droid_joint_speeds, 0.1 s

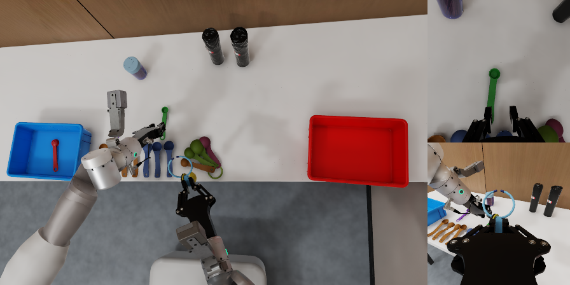R joints 14 37 -48 -118 40 15 -30, 473 -43 199, 89 39 -24, 40 -91 -1, 11. L joints -53 14 51 -56 -91 37 42, 643 90 68, 56 -15 -82, 6 -97 22, 26. Camera 447 -216 861, 18 17 -97, 1 -99 -17

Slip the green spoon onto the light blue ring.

[0.00, 0.00, 0.00, 0.00, 0.00, 0.00, 0.00, 1.00, -0.25, -0.20, 0.46, 0.50, 0.49, 0.03, -0.40, 0.62]
